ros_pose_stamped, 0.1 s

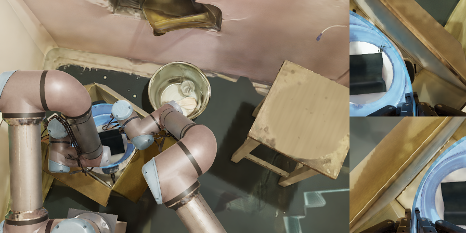R 438 255 -375, -5 -10 -99, -31 95 -8, 8. L 362 529 -343, 5 12 -99, -29 95 10, 5. Camera 96 40 1369, 24 3 -97, 14 -99 0
right_pose: {position: {x: 0.4378, y: 0.2553, z: -0.3745}, orientation: {x: 0.155, y: -0.986, z: 0.047, w: 0.032}}
right_gripper: {position: 0.0076}
left_pose: {position: {x: 0.3616, y: 0.5289, z: -0.3427}, orientation: {x: -0.145, y: 0.987, z: 0.055, w: 0.031}}
left_gripper: {position: 0.0050}

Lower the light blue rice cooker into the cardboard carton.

right_pose: {position: {x: 0.4404, y: 0.2532, z: -0.3925}, orientation: {x: 0.155, y: -0.986, z: 0.043, w: 0.038}}
right_gripper: {position: 0.0000}
left_pose: {position: {x: 0.3618, y: 0.5272, z: -0.3585}, orientation: {x: -0.145, y: 0.987, z: 0.060, w: 0.026}}
left_gripper: {position: 0.0000}
